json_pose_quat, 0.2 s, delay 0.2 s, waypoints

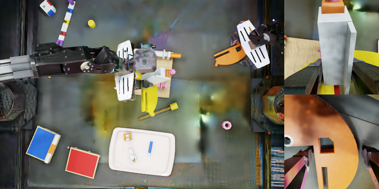R 183 -333 13, -1 0 -100, -91 -42 1, 62. L 68 -17 178, -11 -68 -72, -98 -3 18, 27. Camera -6 -4 846, 4 1 -100, 1 -100 -1
{"right": {"position": [0.183, -0.333, 0.013], "rotation": [0.002, 0.842, -0.540, -0.003], "gripper": 0.062}, "left": {"position": [0.068, -0.017, 0.178], "rotation": [0.313, 0.689, -0.622, 0.199], "gripper": 0.027}}

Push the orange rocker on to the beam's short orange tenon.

{"right": {"position": [0.182, -0.332, 0.014], "rotation": [0.001, 0.839, -0.545, -0.002], "gripper": 0.022}, "left": {"position": [0.068, -0.016, 0.178], "rotation": [0.316, 0.689, -0.622, 0.199], "gripper": 0.000}}
